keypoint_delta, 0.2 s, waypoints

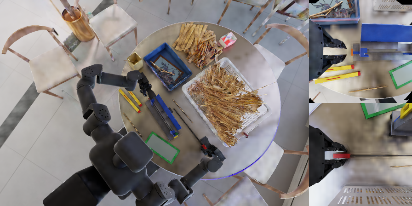R 399 1436 -64, -8 99 10, 80 0 60, 28. L -59 1360 358, 9 99 -14, -84 0 -54, 25. Camera 1450, 0 98 20, 100 0 0

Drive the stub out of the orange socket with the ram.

R498500502523500516479500482 L500500500496500498504500502
